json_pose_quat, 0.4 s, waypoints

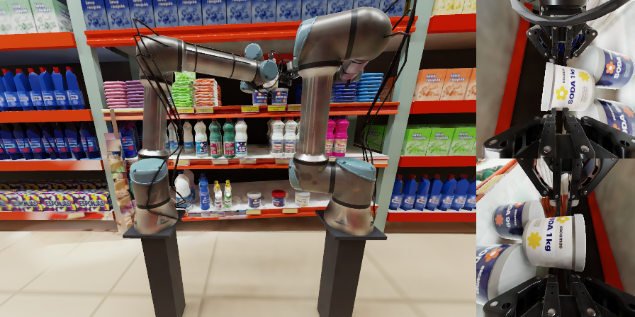R 624 -207 487, 79 57 -21, 20 9 98, 16. L 578 -98 491, 96 -23 -16, -19 -9 -98, 15. Camera -559 14 277, 97 4 -25, 4 -100 -2
{"right": {"position": [0.624, -0.207, 0.487], "rotation": [0.274, 0.370, 0.685, 0.565], "gripper": 0.016}, "left": {"position": [0.578, -0.098, 0.491], "rotation": [0.365, -0.511, 0.566, -0.535], "gripper": 0.015}}

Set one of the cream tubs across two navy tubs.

{"right": {"position": [0.622, -0.210, 0.487], "rotation": [0.271, 0.367, 0.686, 0.567], "gripper": 0.015}, "left": {"position": [0.573, -0.096, 0.488], "rotation": [0.364, -0.508, 0.570, -0.534]}}
